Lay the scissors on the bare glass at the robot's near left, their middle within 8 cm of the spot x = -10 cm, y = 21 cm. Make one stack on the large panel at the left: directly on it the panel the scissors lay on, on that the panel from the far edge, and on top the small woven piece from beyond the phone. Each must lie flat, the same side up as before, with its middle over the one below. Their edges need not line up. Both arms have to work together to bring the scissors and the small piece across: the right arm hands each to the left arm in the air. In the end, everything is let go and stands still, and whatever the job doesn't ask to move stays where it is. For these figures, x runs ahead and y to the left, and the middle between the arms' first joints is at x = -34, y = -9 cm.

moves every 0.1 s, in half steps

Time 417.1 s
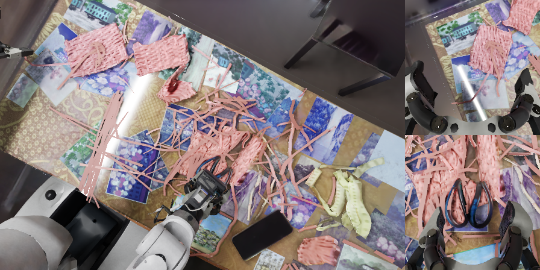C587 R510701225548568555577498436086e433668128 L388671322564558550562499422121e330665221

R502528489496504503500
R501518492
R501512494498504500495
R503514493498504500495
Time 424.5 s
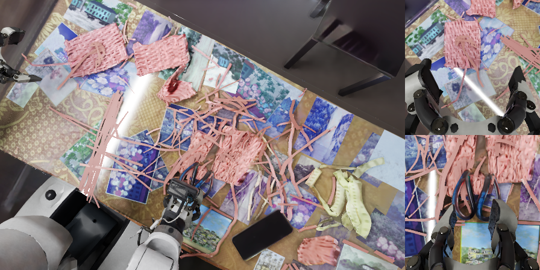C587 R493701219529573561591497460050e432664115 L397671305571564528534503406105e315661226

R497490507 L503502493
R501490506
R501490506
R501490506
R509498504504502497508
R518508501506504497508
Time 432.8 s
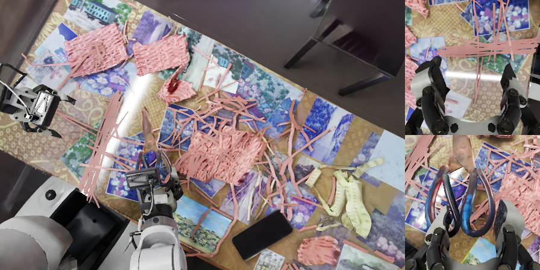C587 R473687232490570571598497517068e450664117 L417674266559578480465502406082e308645254

R474498515500476500490 L523504459501522506495
R464500517500466500490 L529504446499528508495e543482545
R476500512500478500490 L525500459499520506500e526472544
R478500514500478500490 L515500479503514504500
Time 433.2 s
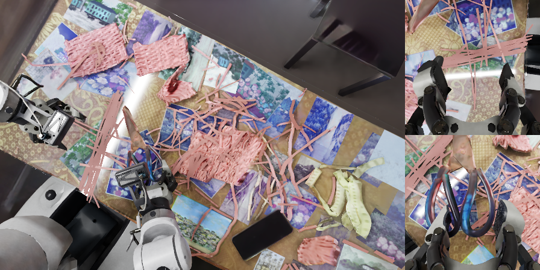C587 R466686235476569568593496536068e457663121 L421675257551581471450501413077e314642262

R462502517498468500490e558484520 L512504477501514504500
R457500522498462500490e572478528 L511502480498510502500e513478526
R461500521500460498490 L507500493e499470529
R461500521500462498490 L499500504
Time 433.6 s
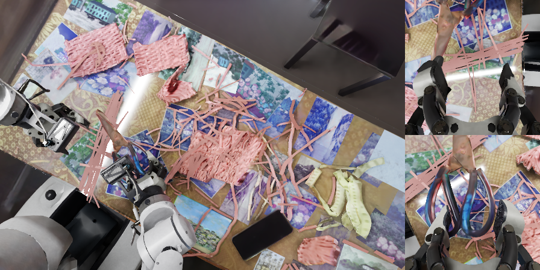C587 R457686239459569559580497560068e468660127 L423675254548582468445500416077e316638266

R465500520500466500490e556476539
R477498516500476500490e553472525
R487502508498482498490 Le496480513
R483502509500482500490 Le495478517
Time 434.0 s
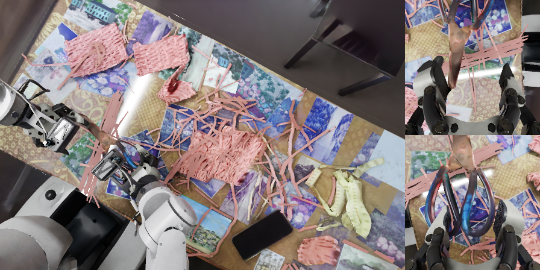C587 R452686242449569551568497573068e476656133 L423675254548582468445500416077e316637267

R481500509500484500490
R483498509500486500490e534478518
R485498509500488502490e537472516
R495502505498490498490
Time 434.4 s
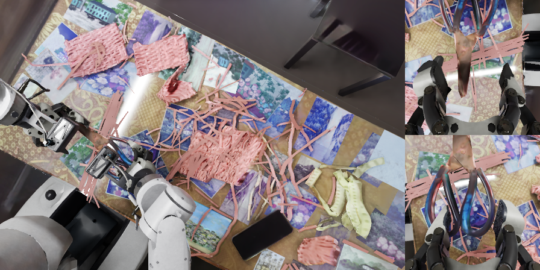C587 R449686243444569546561497579067e481653136 L423675254548582468445500416077e316636268

R493502505498490500490
R487500506500488500490 Le496482511
R489500506500492500490e524480512 Le498482511
R494498503e523480504
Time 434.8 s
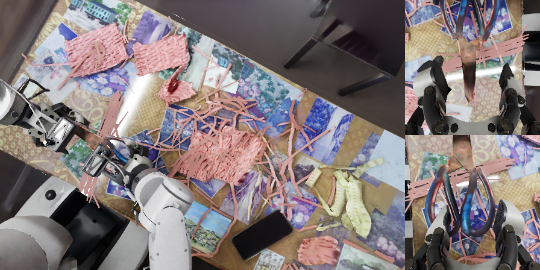C587 R446685244441569543556497583067e483652139 L423675254548582468445500416077e315634269

R506502499
R504504499
hold
hold
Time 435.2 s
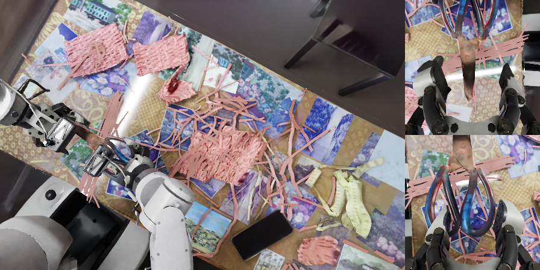C587 R447686244442569542556497583067e484650139 L423675254548582468445500416077e315634270

hold
hold
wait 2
L508516497500502500493
L515530493500504500493
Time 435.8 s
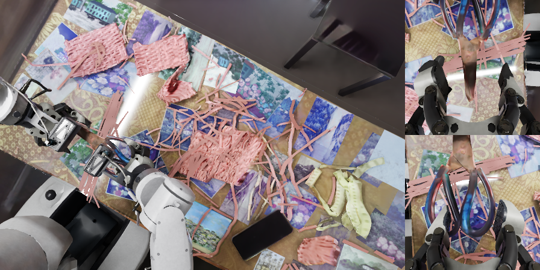C587 R447686244442570542556497583067e484650139 L424677254548582468445500417073e316634269

L518534489500504500489
L516532487500504500492
L512526488498502500495
L510522490498502502500
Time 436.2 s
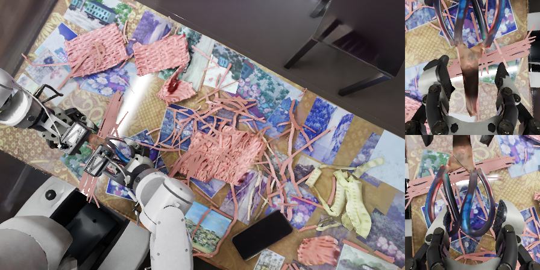C587 R447686244442570542556497583067e484650139 L427682253547582467443500418064e319637268

L505514495
L505510495500502500495
L506510497500502500495
L507512495
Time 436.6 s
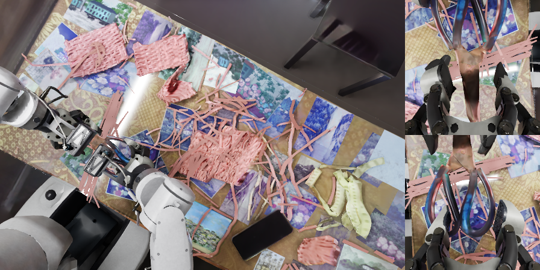C587 R447686244442570542556497583067e484650139 L428685252547582467442500418060e321638268

L507514495
L507514495
L505510495
L501506496500502500480
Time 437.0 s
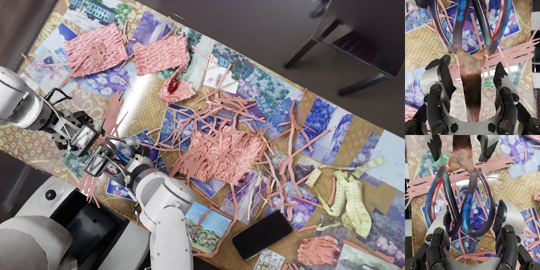C587 R447686244442570542556497583067e484650139 L429687252546582467442500419056e322639268

L499502496500502500480e499494506
L500502498500500500487e499492506
hold
L499500496
